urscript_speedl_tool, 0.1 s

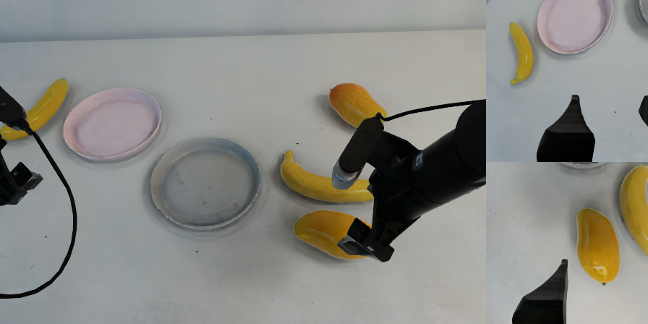R 138 461 275, -32 92 20, 54 0 84, 91. L -323 416 341, 4 84 54, 72 35 -60, 66. Camera 564, -3 78 62, 100 4 0

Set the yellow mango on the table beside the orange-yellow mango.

speedl(in_tool([-0.002, -0.004, 0.000, 0.00, 0.00, 0.00]), a=5) # right
rq_move(22) # right
speedl(in_tool([-0.001, 0.003, -0.003, 0.00, 0.00, 0.00]), a=5) # left
rq_move(87) # left
